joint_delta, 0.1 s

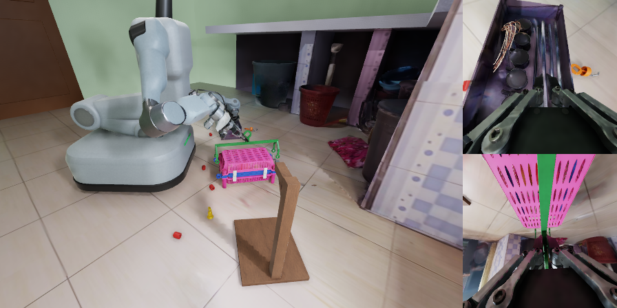R joints -44 46 -43 122 -110 14 -66, 387 -76 241, 70 13 -70, -18 98 0, 9. L joints 69 -73 -34 -84 -67 -16 -77, 305 545 100, -1 68 -73, 98 15 13, 8. Camera 328 -1060 712, -2 87 -49, 100 3 0

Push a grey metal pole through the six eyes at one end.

R492507489465482481523491 L533520501423495543489492
